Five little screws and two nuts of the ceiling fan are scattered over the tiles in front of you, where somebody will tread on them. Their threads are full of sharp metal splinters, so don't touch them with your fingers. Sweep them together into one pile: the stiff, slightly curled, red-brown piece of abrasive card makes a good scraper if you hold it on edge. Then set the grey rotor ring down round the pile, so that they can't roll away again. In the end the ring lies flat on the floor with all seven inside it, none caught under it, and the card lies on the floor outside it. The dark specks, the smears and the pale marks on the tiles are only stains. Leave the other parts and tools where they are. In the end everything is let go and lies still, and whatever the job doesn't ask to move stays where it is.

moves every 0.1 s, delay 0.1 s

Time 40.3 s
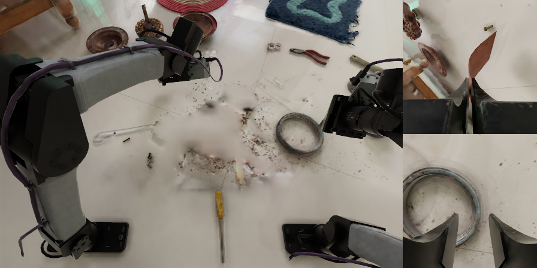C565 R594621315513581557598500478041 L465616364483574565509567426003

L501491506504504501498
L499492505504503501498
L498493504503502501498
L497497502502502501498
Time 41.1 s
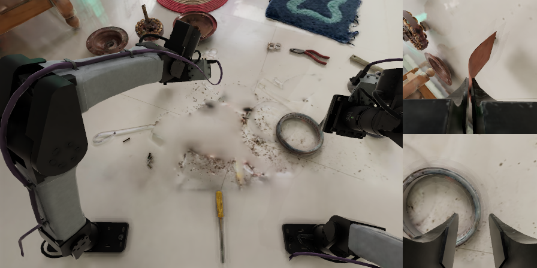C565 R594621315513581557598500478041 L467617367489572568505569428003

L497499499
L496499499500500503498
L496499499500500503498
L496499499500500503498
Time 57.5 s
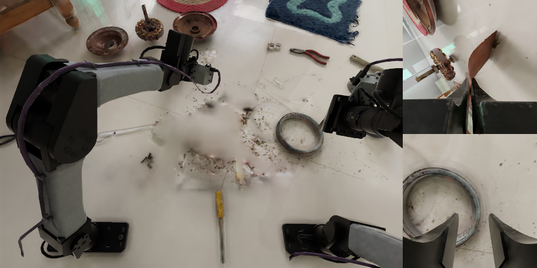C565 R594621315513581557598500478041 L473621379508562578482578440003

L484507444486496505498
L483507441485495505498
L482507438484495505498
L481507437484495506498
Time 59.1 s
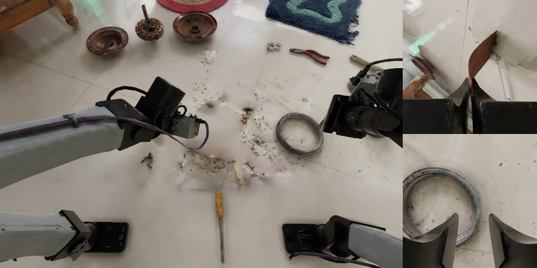C565 R594621315513581557598500478041 L460621324499580560482559421003

L476506437492496504498
L475506438493496505498
L474506438493496505498
L473506438493496505498
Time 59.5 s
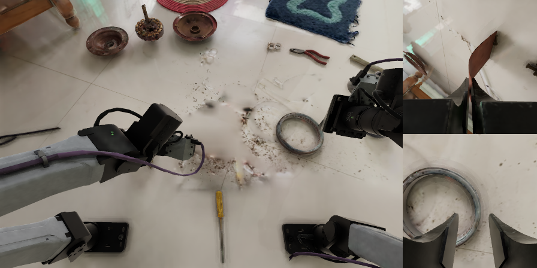C565 R594621315513581557598500478041 L458621309500581559482558421003

L473506446494495505498
L476486466494495505498
L479466486494495505498
L478465493490496509498
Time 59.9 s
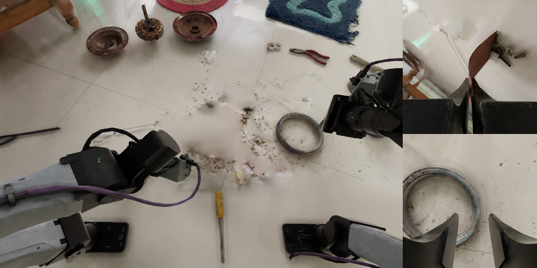C565 R594621315513581557598500478041 L455621297498583556480555419003

L479467497487498511498
L469478493481499516498
L459488489476500521498
L456491487473501522498
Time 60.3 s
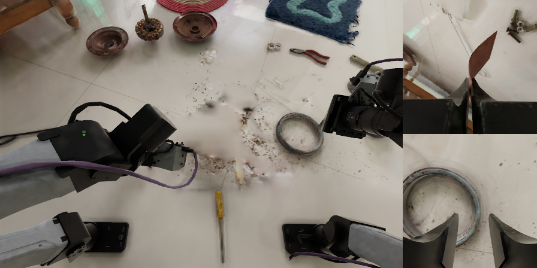C565 R594621315513581557598500478041 L450612299490587547481545413003

L456491486472502520498
L458492485471502517498
L459493484470502515498
L460494482468502512498
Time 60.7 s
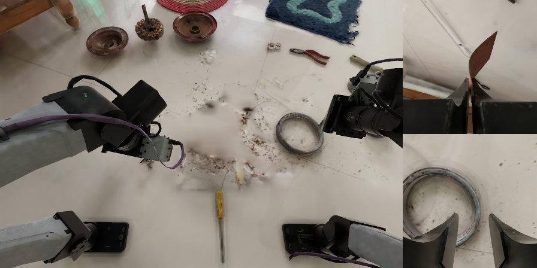C565 R594621315513581557598500478041 L439613300474593525479520404003

L461494481467502510498
L463495480466502507498
L465495479466502505498
L466495478465501502498
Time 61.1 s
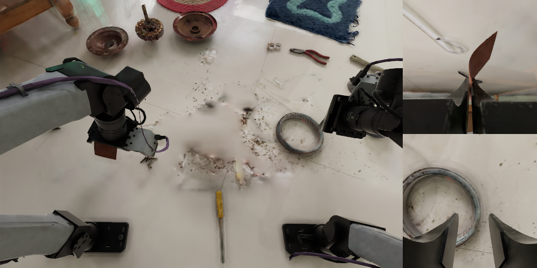C565 R594621315513581557598500478041 L429615300467595502481496402003

L467495477465501500498
L469495477465500497498
L472495476466500495498
L481491477473501496498
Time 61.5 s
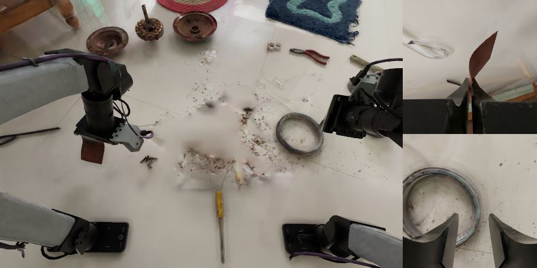C565 R594621315513581557598500478041 L417619300469591473485467407003

L490493480480502497498
L496494483486503497498
L497496486488502498498
L496496487490501499498
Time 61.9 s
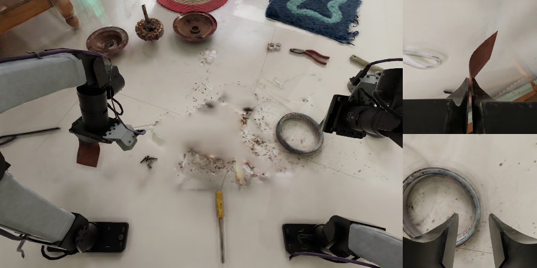C565 R594621315513581557598500478041 L413622299473588462483457412003

L496497489491500499498
L497497491493500499498
L497498492493500499498
L497498493494501499498
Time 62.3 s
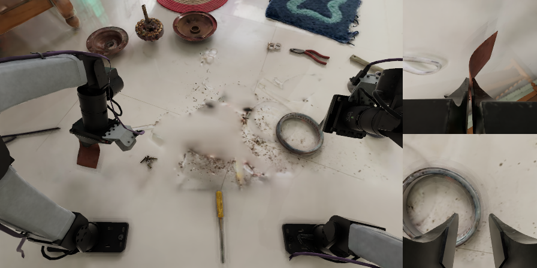C565 R594621315513581557598500478041 L412624299474587459483454413003

L498498492494500499498
L498496491494500500498
L499494489494500500498
L499492489494501500498
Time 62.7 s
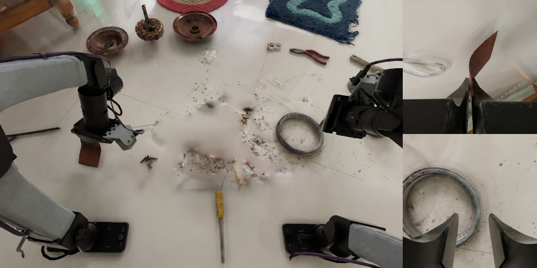C565 R594621315513581557598500478041 L412626300475588460482455413003

L499491488493501500498
L499491487493500500498
L499491487493500501498
L499491487493500501498
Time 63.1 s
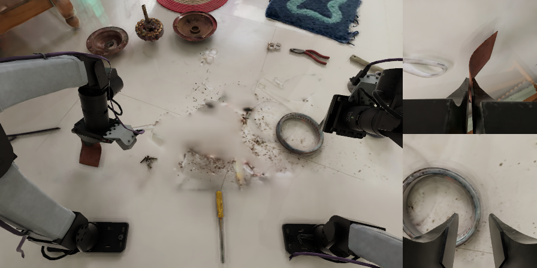C565 R594621315513581557598500478041 L412627300475588460482455413003

L498491487493500501498
L499491487493500501498
L499491487493500501498
L498491487493500501498
L499491487493500501498
L499491487493500501498
R501515500 L498495487493500501498
R502530500 L498499487493500501498
R502543500 L498502486493499500498
R502544500 L497504485493499500498
R503535504 L497505484492499500498
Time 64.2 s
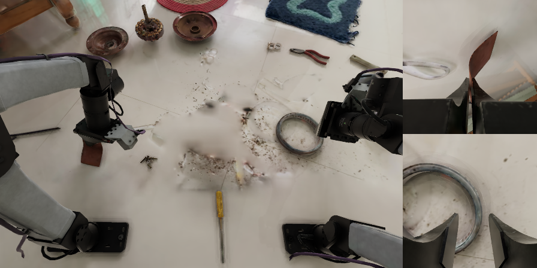C565 R593629313512582555598500478041 L412628301475588460482456412003

R504521508504500499500 L498503485493500501498
R504515508504500499500 L499502486493500500498
R500500500500500500500 L500500500500500500498
R500500500 L500500500
